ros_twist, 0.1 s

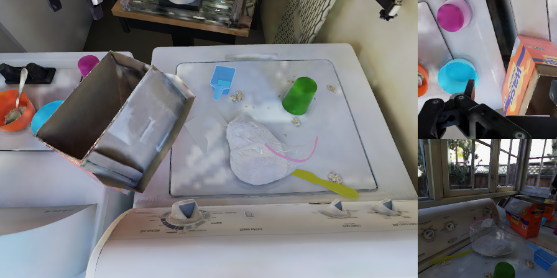R 580 -5 270, 19 1 -98, 7 100 2, 88. Camera 917 332 547, -44 -11 -89, -23 97 0

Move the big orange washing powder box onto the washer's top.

twist: {linear: {x: 0.046, y: 0.046, z: -0.005}, angular: {x: 0.01, y: -0.06, z: -0.09}}
gripper: {position: 0.088}
